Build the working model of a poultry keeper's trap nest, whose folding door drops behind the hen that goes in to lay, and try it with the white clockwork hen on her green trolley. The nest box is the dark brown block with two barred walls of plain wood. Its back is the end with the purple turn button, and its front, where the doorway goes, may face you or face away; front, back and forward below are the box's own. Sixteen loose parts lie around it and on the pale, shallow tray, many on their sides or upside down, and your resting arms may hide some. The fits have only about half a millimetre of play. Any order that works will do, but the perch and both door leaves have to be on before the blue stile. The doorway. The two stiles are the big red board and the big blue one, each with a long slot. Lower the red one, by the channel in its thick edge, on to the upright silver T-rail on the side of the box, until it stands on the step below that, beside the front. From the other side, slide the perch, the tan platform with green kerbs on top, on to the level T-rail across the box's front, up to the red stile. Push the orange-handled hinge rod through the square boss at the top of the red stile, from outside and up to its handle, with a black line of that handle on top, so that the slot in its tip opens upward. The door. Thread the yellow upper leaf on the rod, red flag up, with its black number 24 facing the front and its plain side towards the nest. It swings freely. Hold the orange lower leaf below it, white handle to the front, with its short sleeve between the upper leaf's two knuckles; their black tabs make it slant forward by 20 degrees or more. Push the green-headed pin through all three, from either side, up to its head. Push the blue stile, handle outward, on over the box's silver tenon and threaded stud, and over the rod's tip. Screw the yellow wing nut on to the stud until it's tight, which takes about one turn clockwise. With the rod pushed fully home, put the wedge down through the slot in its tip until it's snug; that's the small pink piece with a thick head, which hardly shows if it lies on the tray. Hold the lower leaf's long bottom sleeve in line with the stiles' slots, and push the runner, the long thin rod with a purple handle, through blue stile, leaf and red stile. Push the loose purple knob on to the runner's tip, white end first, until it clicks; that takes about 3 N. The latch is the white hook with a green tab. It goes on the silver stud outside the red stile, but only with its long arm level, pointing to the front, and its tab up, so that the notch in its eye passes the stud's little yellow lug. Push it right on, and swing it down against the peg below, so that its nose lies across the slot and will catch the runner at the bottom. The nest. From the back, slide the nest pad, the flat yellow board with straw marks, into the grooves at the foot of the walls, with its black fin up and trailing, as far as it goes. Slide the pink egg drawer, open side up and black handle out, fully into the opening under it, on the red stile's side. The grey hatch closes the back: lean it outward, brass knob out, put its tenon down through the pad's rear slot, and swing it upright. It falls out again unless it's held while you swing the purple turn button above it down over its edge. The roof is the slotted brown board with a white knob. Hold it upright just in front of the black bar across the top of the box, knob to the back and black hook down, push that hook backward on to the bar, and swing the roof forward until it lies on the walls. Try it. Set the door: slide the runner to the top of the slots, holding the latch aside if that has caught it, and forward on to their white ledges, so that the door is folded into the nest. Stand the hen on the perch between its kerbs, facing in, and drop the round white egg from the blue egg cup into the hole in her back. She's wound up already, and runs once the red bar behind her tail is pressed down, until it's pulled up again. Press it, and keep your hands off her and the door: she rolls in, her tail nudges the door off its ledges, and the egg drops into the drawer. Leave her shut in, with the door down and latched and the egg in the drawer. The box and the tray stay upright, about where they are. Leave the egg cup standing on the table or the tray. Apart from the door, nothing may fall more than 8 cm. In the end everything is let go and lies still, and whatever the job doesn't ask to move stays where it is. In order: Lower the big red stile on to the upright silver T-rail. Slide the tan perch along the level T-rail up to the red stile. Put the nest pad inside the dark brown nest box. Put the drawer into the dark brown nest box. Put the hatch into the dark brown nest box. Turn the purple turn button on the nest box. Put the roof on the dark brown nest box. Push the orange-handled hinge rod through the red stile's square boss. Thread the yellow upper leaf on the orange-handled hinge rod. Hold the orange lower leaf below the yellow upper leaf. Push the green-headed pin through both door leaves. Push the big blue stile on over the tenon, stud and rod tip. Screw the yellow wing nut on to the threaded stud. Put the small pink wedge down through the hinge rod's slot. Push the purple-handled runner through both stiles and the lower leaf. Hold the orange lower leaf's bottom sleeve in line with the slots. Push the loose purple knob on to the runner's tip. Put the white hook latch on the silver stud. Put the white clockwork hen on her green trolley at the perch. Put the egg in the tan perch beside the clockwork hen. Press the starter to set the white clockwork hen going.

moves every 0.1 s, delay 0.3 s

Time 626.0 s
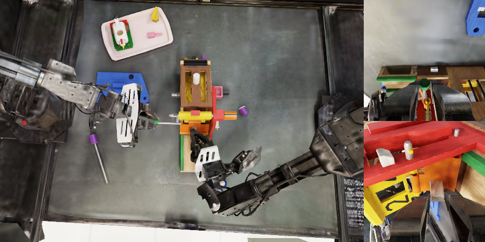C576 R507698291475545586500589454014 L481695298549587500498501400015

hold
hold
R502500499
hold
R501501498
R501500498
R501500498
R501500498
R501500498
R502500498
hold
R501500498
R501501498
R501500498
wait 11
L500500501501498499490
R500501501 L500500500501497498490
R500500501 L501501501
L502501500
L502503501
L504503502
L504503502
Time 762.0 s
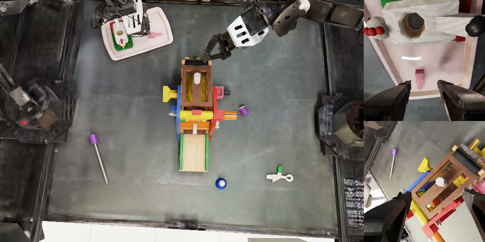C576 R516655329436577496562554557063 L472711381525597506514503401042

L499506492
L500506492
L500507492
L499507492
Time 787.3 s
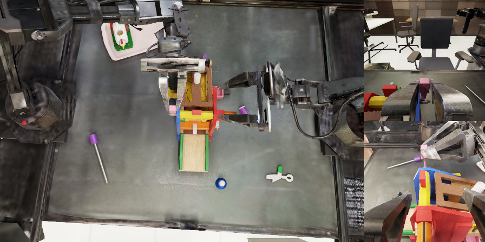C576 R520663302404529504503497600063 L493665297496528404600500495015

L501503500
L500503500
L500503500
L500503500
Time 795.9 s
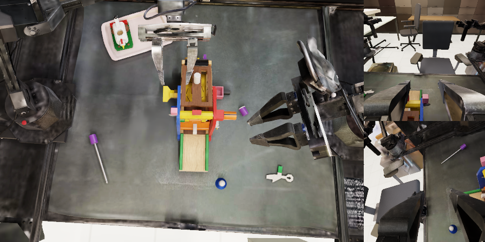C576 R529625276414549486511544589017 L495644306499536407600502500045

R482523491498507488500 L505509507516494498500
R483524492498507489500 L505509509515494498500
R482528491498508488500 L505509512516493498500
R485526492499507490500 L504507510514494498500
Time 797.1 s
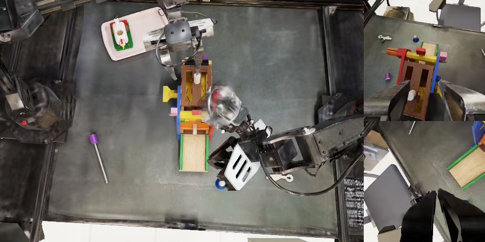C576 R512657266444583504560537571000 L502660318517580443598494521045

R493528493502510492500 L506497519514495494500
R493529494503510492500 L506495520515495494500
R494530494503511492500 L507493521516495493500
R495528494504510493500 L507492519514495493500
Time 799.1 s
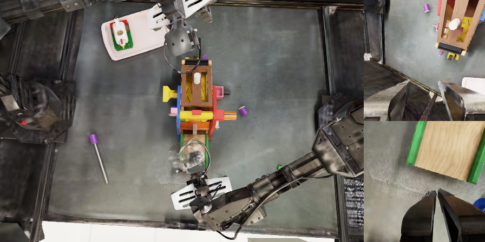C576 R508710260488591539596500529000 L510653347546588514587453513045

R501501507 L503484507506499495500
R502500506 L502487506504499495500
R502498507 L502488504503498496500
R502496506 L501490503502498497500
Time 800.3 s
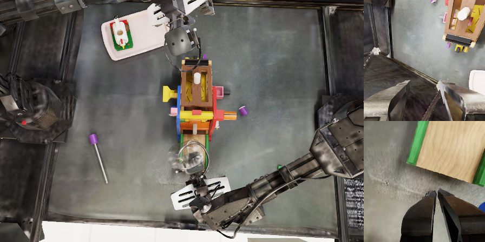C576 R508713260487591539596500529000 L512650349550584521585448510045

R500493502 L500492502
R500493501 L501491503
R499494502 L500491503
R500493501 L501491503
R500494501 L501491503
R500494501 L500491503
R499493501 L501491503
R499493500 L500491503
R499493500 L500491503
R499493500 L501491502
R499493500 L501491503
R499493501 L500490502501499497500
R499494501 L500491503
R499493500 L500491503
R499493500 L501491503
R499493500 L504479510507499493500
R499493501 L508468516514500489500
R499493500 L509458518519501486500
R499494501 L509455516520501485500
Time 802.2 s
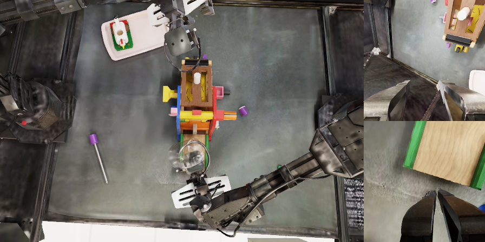C576 R508713261488591540596500529000 L512649350551583523584447509045

R499495500 L509453512520502485500
R499495501 L509450509519503485500
R499495500 L508450507519504485500
R499495500 L508449504519505485500
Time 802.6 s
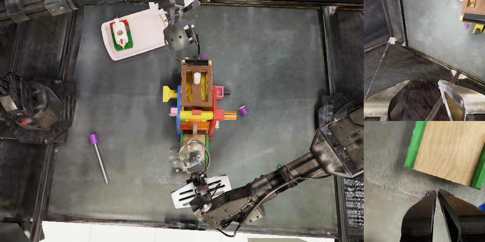C576 R508713261488591540596500529000 L515637356561569539576436493045

R499495500 L507447500519506485500
R499495501 L505447496519506485500
R499495500 L504448492519507486500
R500496500 L503448489519508486500
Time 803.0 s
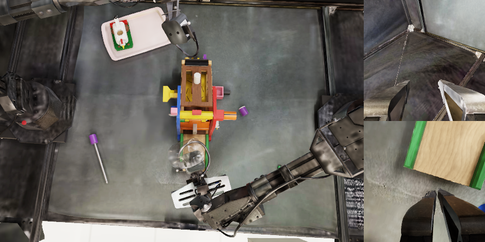C576 R508713261488591540596500529000 L518623357572549548566430473045

R499496501 L501462492512505490500
R499496500 L500464490512506490500
R500496500 L500460486514507489500
R500497501 L500467488511506491500
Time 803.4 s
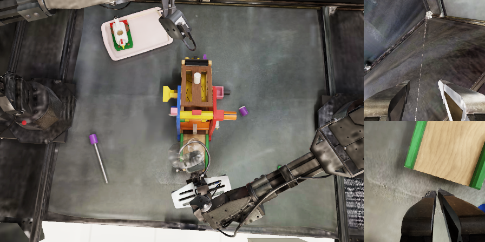C576 R508712261488591540596500529000 L519608355581530550554430453045

R500497500 L498465483511507491500
R500497501 L498463481514508490500
R499496500 L498469484511507492500
R499496501 L497470480512508492500
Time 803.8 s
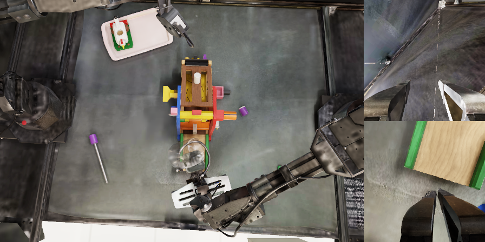C576 R508712261488591540596500529000 L520599351586516548545434440045

R499496501 L495467477514509492500
R499496501 L496472480511507493500
R499496500 L495472477511508493500
R499496501 L494472473514509493500
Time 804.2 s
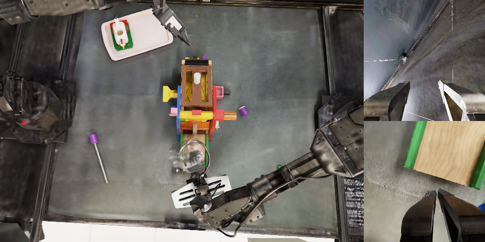C576 R508712261488591540596500529000 L520590345591502541534442426045

R499497500 L495477477511508494500
R499498500 L493478473511509494500
R500498500 L492477469514510494500
R499498501 L493482475511508495500
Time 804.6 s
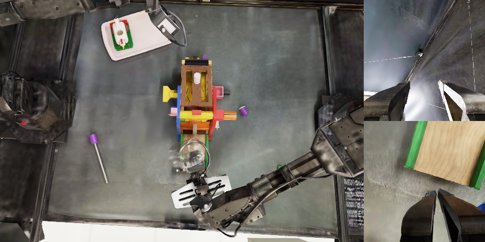C576 R508712261487591540596501529000 L518582337595492531524452415045

R499498500 L492482472512509496500
R499498501 L490482468514511496500
R499498500 L492486474511509497500
R499498500 L490488471512509497500
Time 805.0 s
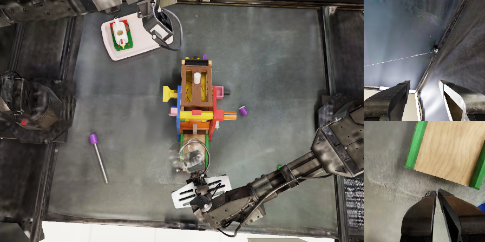C576 R508712261487591540596501529000 L517576328597484521514464408045

R499498500 L488490467514510497500
R499498500 L490491473511508497500
R500498500 L489493472512509498500
R499498501 L487496468515511498500
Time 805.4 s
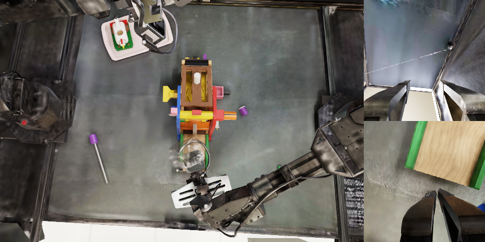C576 R508712261487591540596501529000 L514572318598479507502479402045

L490497475512508499500
L488500473512509500500
L486503468515510500500
L489502475512508500500
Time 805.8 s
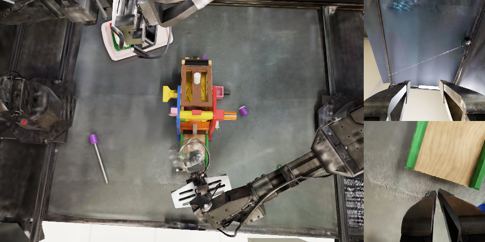C576 R508712261487591540596501529000 L511571308597478492491495401045

L489504477511507501500
L489507479511507501500
L489508479512507501500
L493505487508504501500
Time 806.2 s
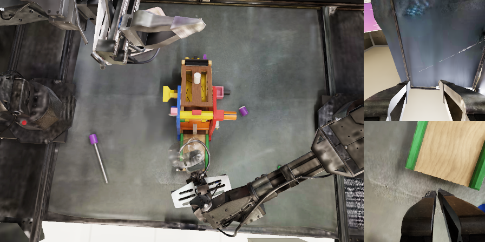C576 R508712261487591540596501529000 L507572300596481480482509402045

L495505489507503501500
L495505490506503501500
L494506490506504502500
L495505492505503502500
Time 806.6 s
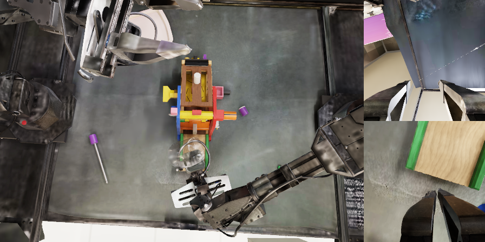C576 R508712261487591540596501529000 L504573294595485472476520405045

L496504493504502501500
L497504493504502501500
L497505493504503501500
L498506494504502501500
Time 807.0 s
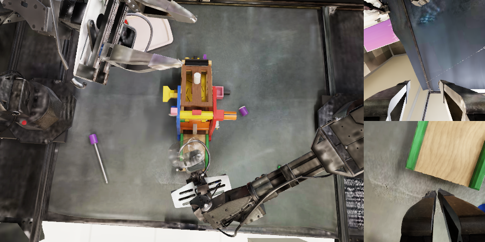C576 R508712261487591540596501529000 L502575291594488468472526408045

L499503497
L501502499
L502501499
L502501500
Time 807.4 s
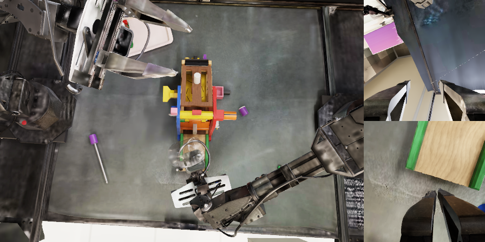C576 R508712261487591540596501529000 L500576289593490465469529409045

L502501500
hold
L502501500
hold
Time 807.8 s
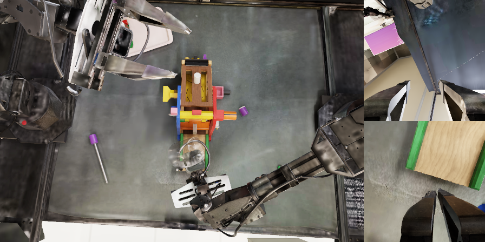C576 R508712261487591540596501529000 L500577288593491465469530410045

L502501500
hold
L502501500
L502501500
L502501500
L502501501
L502501501
L502501500
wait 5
L502500501
L502501500
L502501500
hold
L494509492507504502500
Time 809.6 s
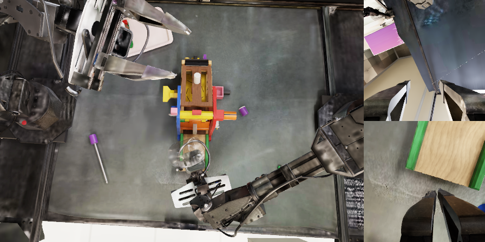C576 R508712261487591540596501529000 L500577288593491465469530410045

L486518483514507504500
L479525480519508505500
L477528481520508506500
L476532486520508507500
L477533489521507507500
L477535495521506507500
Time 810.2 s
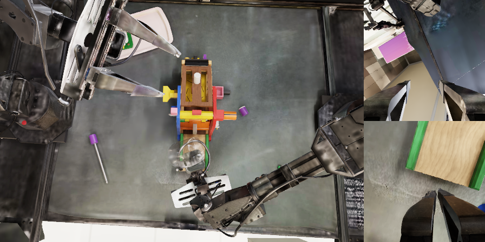C576 R508712261487591540596501529000 L495584282590504457460544420045

L477536497522505508500
L477537503522503509500
L477538506522503509500
L478537513522501509500
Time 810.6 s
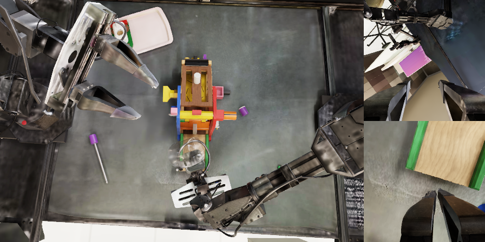C576 R508712261487591540596501529000 L487595279585523453449557436045

L479537517521500509500
L486525512514500506500
L489527512512500507500
L488532515513499509500
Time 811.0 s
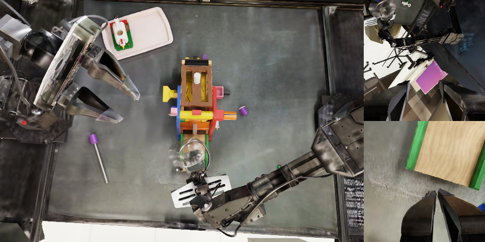C576 R508712261487591540596501529000 L479607282581544460441565452045

L490528512511499508500
L493531508508499508500
L496539506506499509500
L496542505506500510500
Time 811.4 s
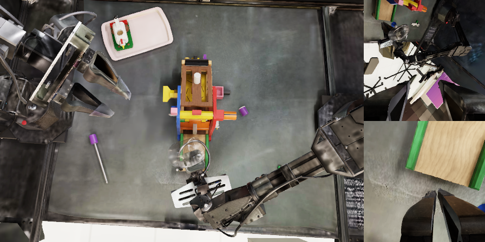C576 R508712261487591540596501529000 L474615286576556467436565460045

L495543504505500511500
L493545503504500512500
L492546503503500512500
L496533502503500508500
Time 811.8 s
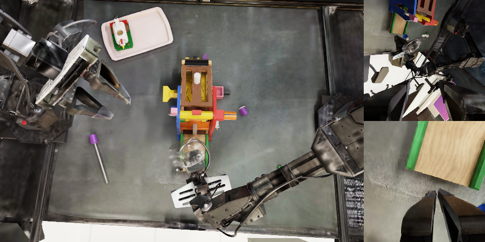C576 R508712261487591540596501529000 L472628287570565471429560463045

L494534503503500509500
L492538503503500510500
L490545504503500512500
L493533504502500508500
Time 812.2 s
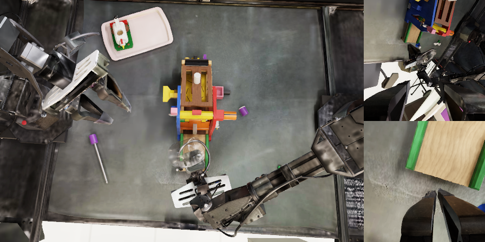C576 R508712261487591540596501529000 L469639287563572472423553464045

L491533504502500509500
L488537505503500510500
L486542507504500511500
L490531506503500509500
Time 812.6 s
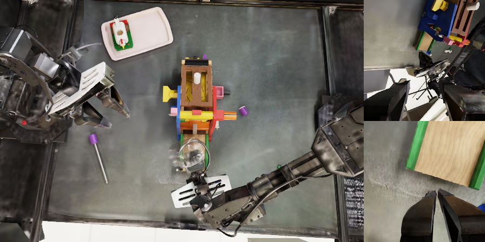C576 R508712261487591540596501529000 L466651287556579473418546465045

L488531506503500509500
L484535506503500510500
L481541507503500512500
L486530506503500509500
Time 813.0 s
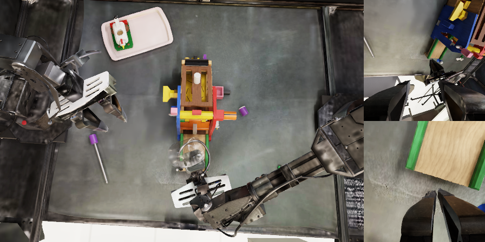C576 R508712261487591540596501529000 L462661288547584475414538466045

L485529507503499509500
L481533507503499510500
L476538508503500512500
L482529507502500509500
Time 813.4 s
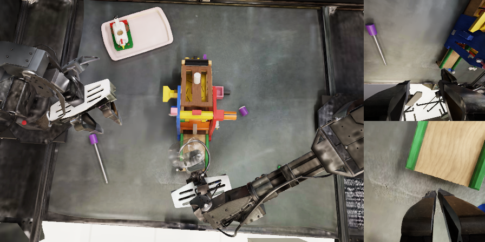C576 R508712261487591540596501529000 L456672289538589476411530467045

L481527507502500509500
L477531508503499511500
L472535509503499512500
L479527507503500510500
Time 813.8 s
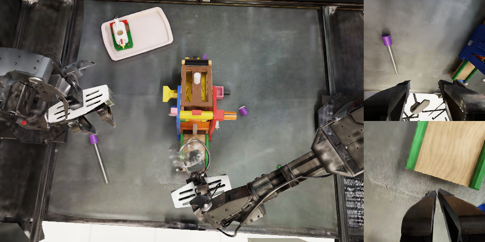C576 R508712261487591540596501529000 L450681291529593478408521467045

L479526507503500509500
L476527507503500510500
L475527507502499510500
L478523506502499509500
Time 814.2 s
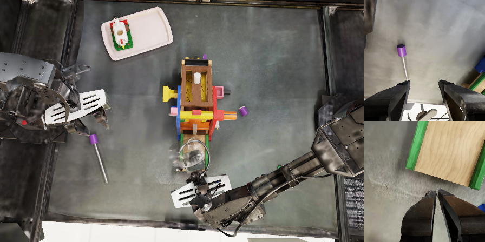C576 R508712261487591540596501529000 L443690292520596480406512467045

L485515505502500507500
L488514504501500506500
L490515503501500505500
L490516503501500505500
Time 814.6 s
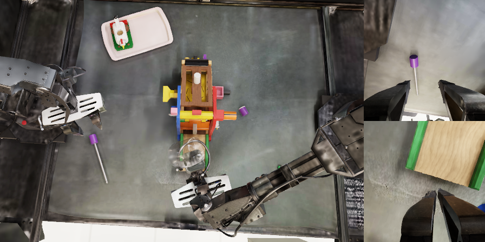C576 R508712261487591540596501529000 L436697293512597481406506467045

L491514503501500504500
L491512503501500504500
L491512503501500504500
L491512502501500504500
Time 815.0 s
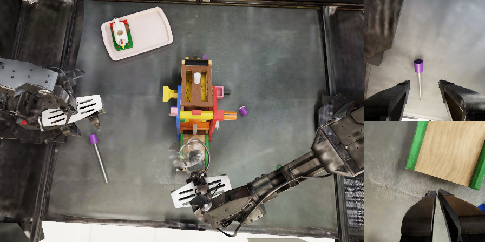C576 R508712261487591540596501529000 L434701293510598481406503467045

L491512502501500504500
L492509502501501504500
L494506502501501504500
L494505502501501503500
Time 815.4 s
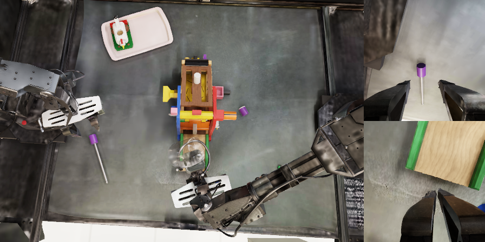C576 R508712261487591540596501529000 L433703293508598482406502466045

L495504502
L495504501
L495504501
L495503502
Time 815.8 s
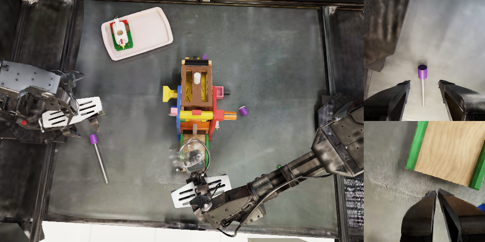C576 R508712261487591540596501529000 L432704293507598482406501466045

L495504502
L496503502
L495504502
L496503502
L496503502
L496503502
L496503502
L496503502
L496503502
L496503502
L496503501
L496503502
L495504502
L495504502
L496503502
L496503502
L496503502
L496503502
L496503502
R500500502 L496506501
R501499502 L497509501
R501500504 L497511500
R499499504 L495510500
R499498505 L495510500
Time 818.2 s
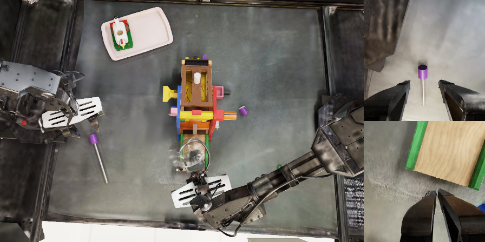C576 R508712261487591540596500529000 L432705293508598482406501466045

R499499506 L494511500
R500499506 L496512500501500502500
R500499505 L495510500
R499498505 L495510500
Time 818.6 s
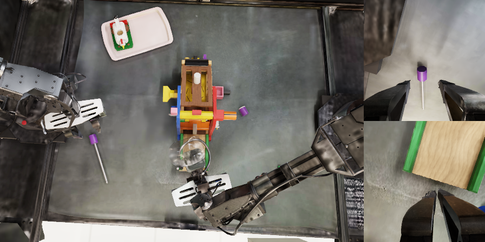C576 R508712262487591540596501529000 L433707293508598482406501466045

R499498506 L495511500
R500499507 L495512500
R500499508 L495512500
R499498507 L494512501
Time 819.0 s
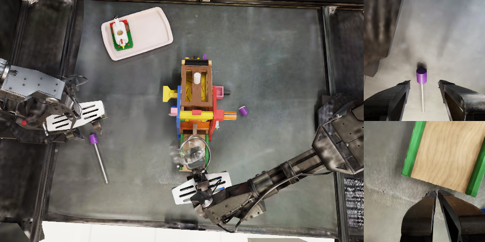C576 R508712263487591540596501529000 L433709292508598482406502467045

R499498508 L494512501
R500499510 L494511501
R499498512 L494510501
R499499515 L494509500
